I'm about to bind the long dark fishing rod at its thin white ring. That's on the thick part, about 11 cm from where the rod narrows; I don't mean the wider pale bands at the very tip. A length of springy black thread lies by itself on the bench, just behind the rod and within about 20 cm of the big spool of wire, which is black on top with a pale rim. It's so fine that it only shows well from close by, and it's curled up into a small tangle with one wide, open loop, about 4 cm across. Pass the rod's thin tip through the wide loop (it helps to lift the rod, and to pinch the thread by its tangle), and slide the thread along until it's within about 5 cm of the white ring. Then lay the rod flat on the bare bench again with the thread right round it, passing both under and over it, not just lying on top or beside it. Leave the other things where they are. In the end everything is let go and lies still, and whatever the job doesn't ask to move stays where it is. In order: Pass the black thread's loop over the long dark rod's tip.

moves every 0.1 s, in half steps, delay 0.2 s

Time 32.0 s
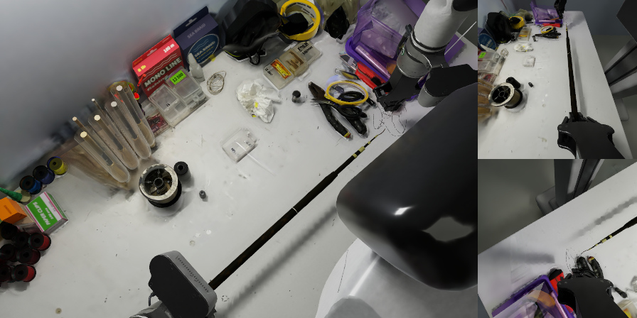C572 R575694343502600492402500478000e617582357 L485692254532591528567500426015e486626186

R474500485 L498492501
R473500478 L498496501
R469500471
R466500471
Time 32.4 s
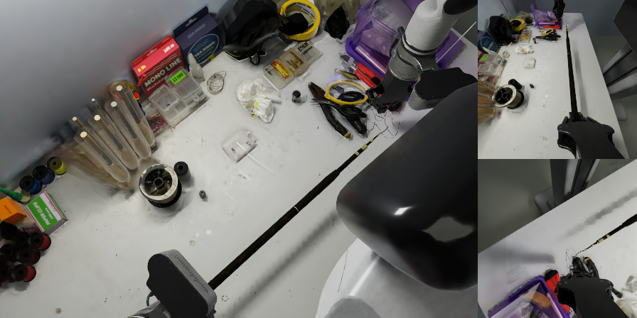C572 R570694341502600492402500479000e613584358 L485689254532591528567500425015e485625186

R461500464
R457500462
R452500457
R449500455
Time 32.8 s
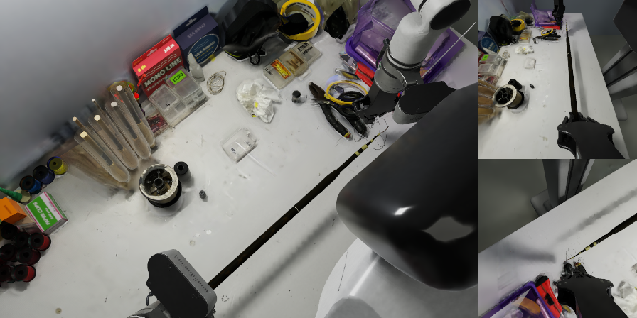C572 R563694335502600492402500480000e606588359 L485689254531591528567500425015e485625186

R446500450
R446500450
R447500451
R445500452
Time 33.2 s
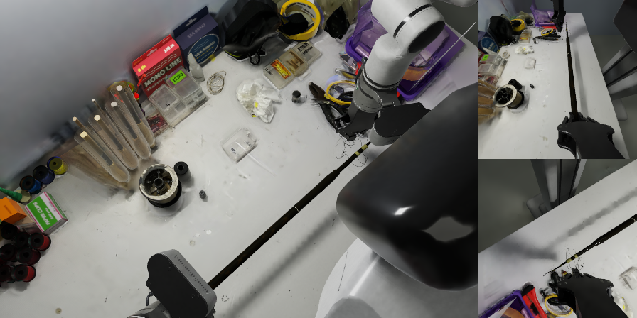C572 R553694326502600492402500479000e594593358 L485689254531591528567500425015e485625186

R445500452
R446498454
R450498457
R451498456
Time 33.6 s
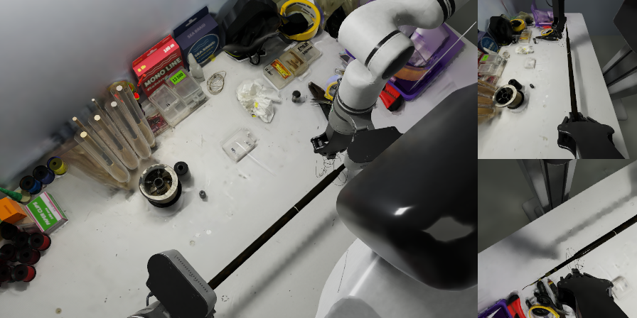C572 R544694317502600492402501479000e582597356 L485689254531591528567500425015e485625186

R450500454
R454500457
R471498472
R476498476
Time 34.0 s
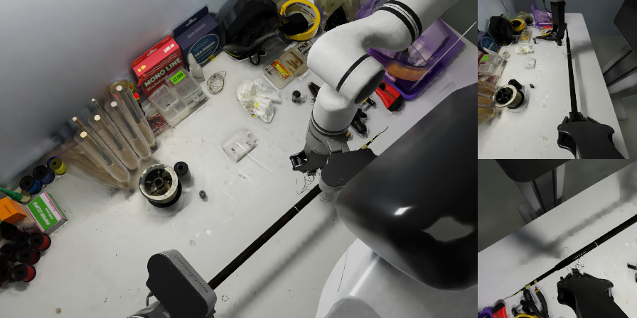C572 R533694308502600492402500479000e569599350 L485689254531591528567500425015e485625186

R475500479
R473500476
R486500487
R488500490
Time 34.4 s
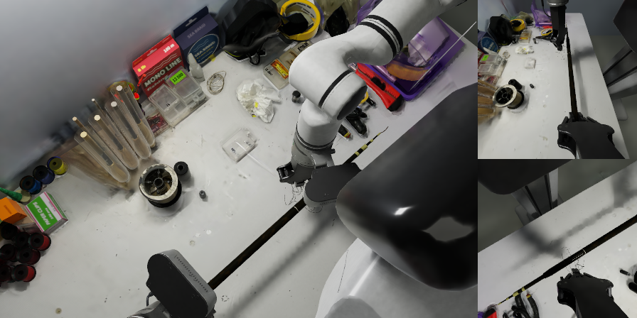C572 R528693303502600492402500478000e563600346 L485689254531591528567500425015e485625186

R488500490
R487498489
R490498490
R491500491
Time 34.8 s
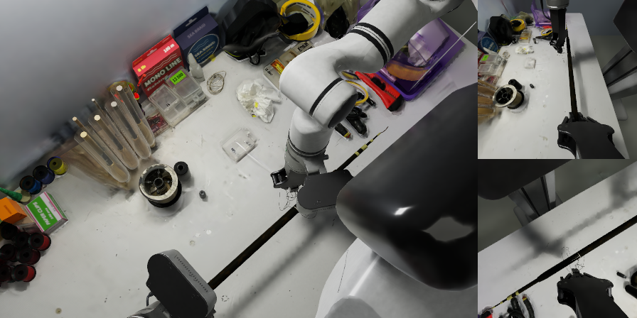C572 R525694301502600492402500478000e560601344 L485689254531591528567500425015e485625186

R491500491
R489500492
R493498495
R496498497
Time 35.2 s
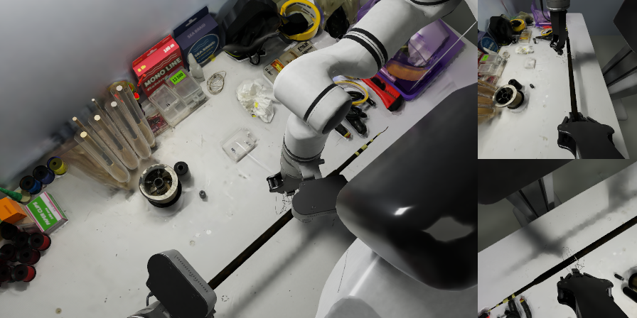C572 R523694299502600492402500478000e558601342 L485689254531591528567500425015e485625186

hold
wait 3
R498514501 L498514501
R496526502 L498528501
R497538504 L503542501
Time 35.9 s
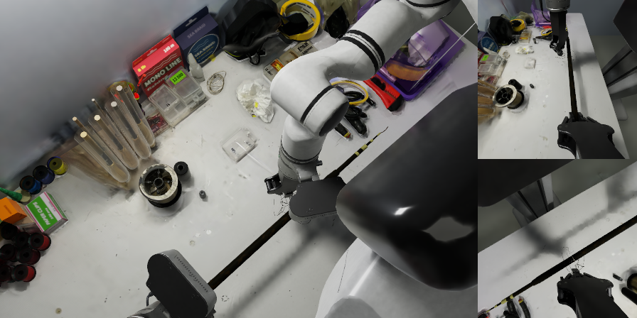C572 R522694298502600492402500478000e557601341 L485690254531591528567500425015e485625186

R495542503 L503546501
R495542503 L503548501
R492538502 L501546502
R496524500 L504530503
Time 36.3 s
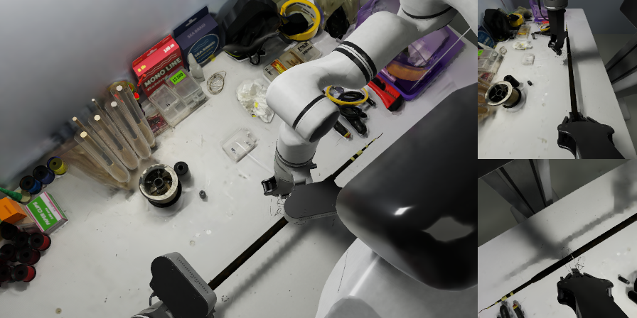C572 R521700299502600492402500478000e557604340 L485696254531591528566500425015e487626187

R496520500 L502524504
R496522502 L502526504
R497520504 L503524501
R498514501 L503518501
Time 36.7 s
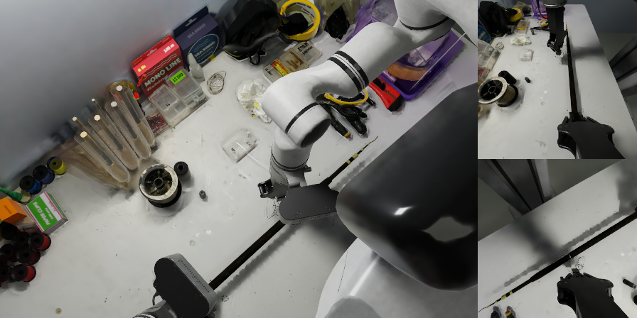C572 R520705299502600492402500478000e557607338 L485703254531591528567500426015e489628188

R496512502 L503518501
R496512502 L503516501
R498508501 L504512503
R500508500 L501510502
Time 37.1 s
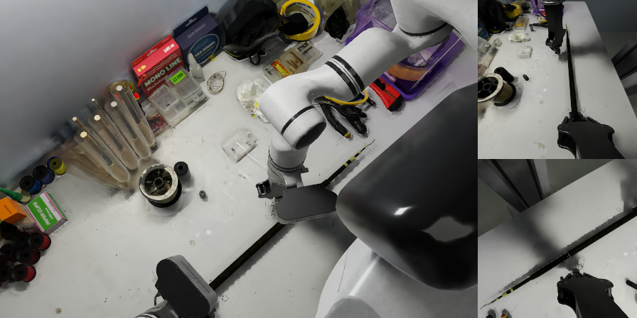C572 R519708300502600492402500478000e557608337 L485707254531591528567500426015e490628189

R501510502 L501512502
R503508501e496492502 L502510504
R502506499e495490503 L502508504
L501506502
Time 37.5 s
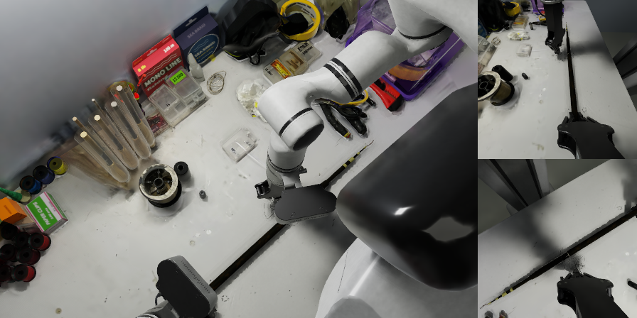C572 R518710300502600492402500479000e557609336 L485709254531591528567500426015e491629189

R500502500 L501504502
L501504502
hold
hold
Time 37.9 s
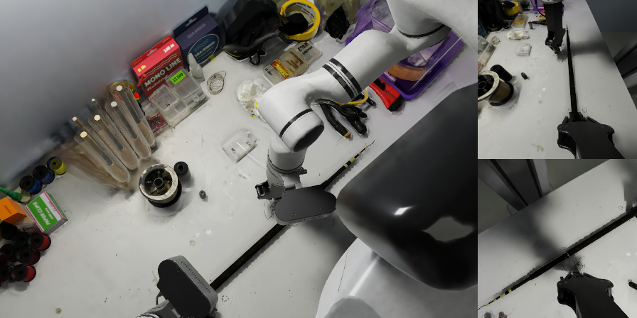C572 R519711300502600492402500478000e556608336 L485710254532591528567500426015e491629189

hold
hold
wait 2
R500500500500498500540 L501502502500500500524
R500500500500500500540 L501502502500500500524
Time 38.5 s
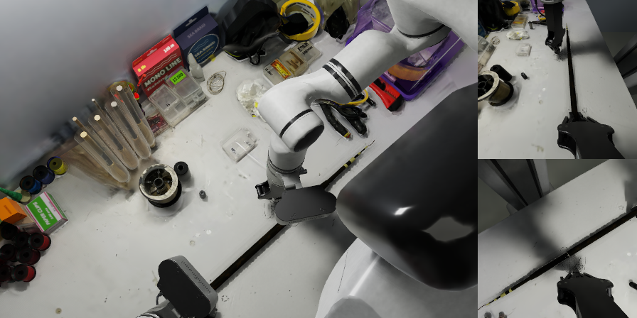C572 R519711300502600492402500478000e556608336 L485710254532591528567500426015e491629189

R499500503500500500535 L500500500500500500520
R499500503500500500515
hold
hold
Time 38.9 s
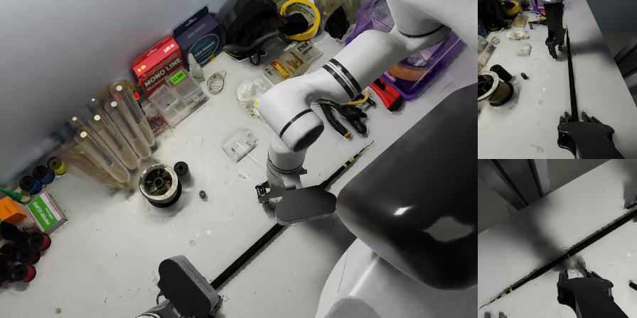C572 R519711300502600492402500478040e556608336 L485711254531591528567500426037e491629189

hold
hold
hold
hold
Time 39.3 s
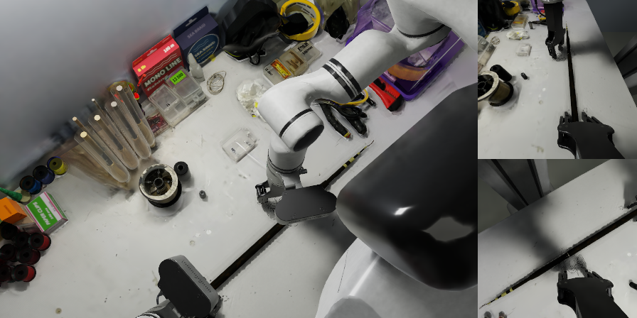C572 R519711300502600492402500478043e556608336 L485711254531591528567500426038e491629189

hold
hold
hold
hold
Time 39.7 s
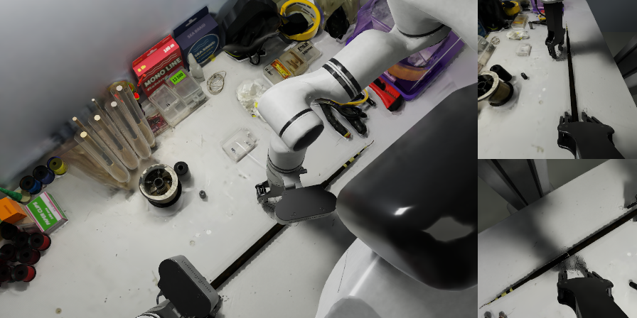C572 R519711300502600492402500478043e556607336 L485711254531591528567500426038e491629189

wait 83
R500490500 L500490500
R500480500 L500482500
R499474498 L500476500
R500474500 L502476499
R500458500 L500462500
R500440500 L499446498
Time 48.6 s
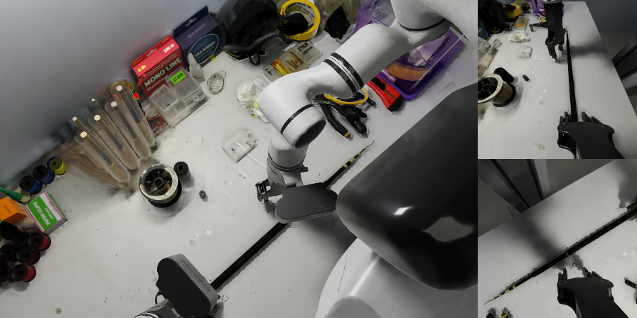C572 R519707300502600492402500478043e556605337 L485707254531591528567500426038e490628189

R499432503 L499438498
R500432504 L500438500
R500460504 L498464501
R499488503 L498490501
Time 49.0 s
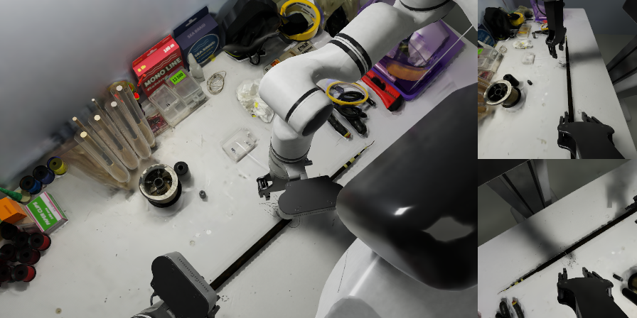C572 R519696299502600491402500478043e555600340 L485696254531591528567500426038e488626187

hold
hold
hold
hold
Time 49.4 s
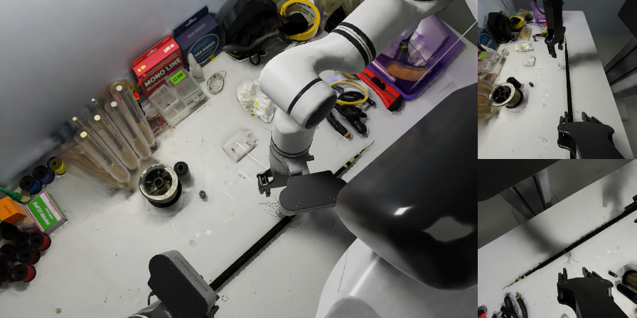C572 R519692300502600492402500478043e555598341 L485693254531591528567500426038e486626187

hold
hold
hold
hold
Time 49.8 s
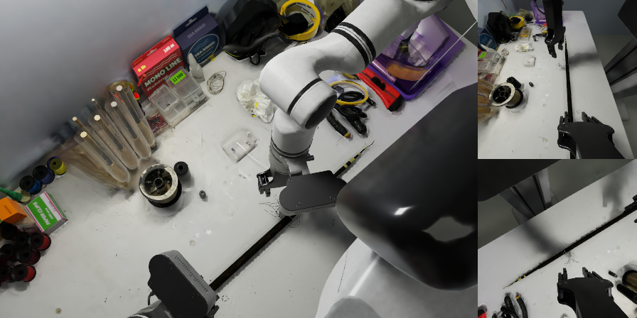C572 R519692300502600492402500478043e555598341 L485693254531591528567500426038e486626187

hold
hold
hold
hold
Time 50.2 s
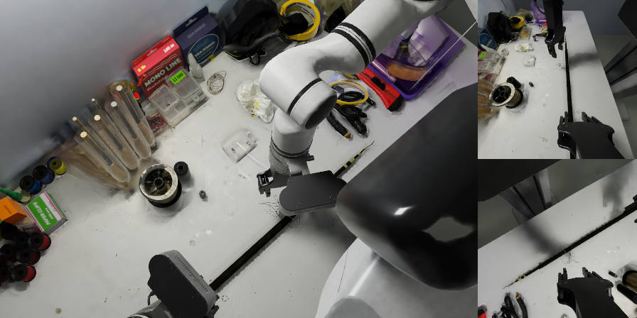C572 R519692300502600492402500478043e555598341 L485693254531591528567500426038e486626187

hold
hold
hold
hold
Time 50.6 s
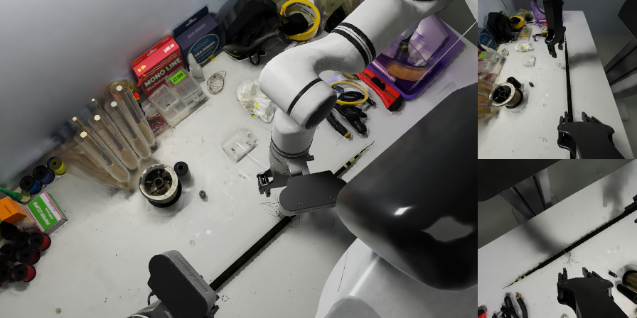C572 R519692300502600492402500478043e555598341 L485693254531591528567500426038e486626187

done
